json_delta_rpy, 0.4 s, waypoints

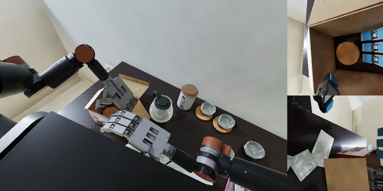R 247 155 116, -13 31 -94, -63 -76 -16, 140, tips -101 -34 149, -163 -199 128, -132 -216 127, -105 -237 123. L 388 348 92, -3 71 -70, 47 -61 -64, 93, tips -102 50 143, -128 161 144, -99 177 142, -67 186 140. Base. Head 24 52. Camera 124 25 682, 56 25 -79, 41 -91 0

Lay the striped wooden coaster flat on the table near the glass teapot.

{"right": {"position": {"x": -7.7, "y": -1.0, "z": -9.1}, "grip": 1.00, "thumb": {"thumb_x": -0.1, "thumb_y": 0.0, "thumb_z": 0.0}, "ring": {"ring_x": 0.3, "ring_y": 0.4, "ring_z": 0.3}}, "left": {"position": {"x": 0.5, "y": 3.6, "z": -8.6}, "rotation": {"roll": -0.7, "pitch": 0.2, "yaw": 0.4}, "grip": 0.65, "thumb": {"thumb_x": -0.2, "thumb_y": -0.1, "thumb_z": 0.1}, "middle": {"middle_x": 0.2, "middle_y": -0.3, "middle_z": 0.0}, "ring": {"ring_x": 0.2, "ring_y": -0.3, "ring_z": 0.0}}, "base": {"forward": 0.0, "left": 0.1, "turn_left": 0.0}, "head": {"pan": 0.0, "tilt": 0.1}}
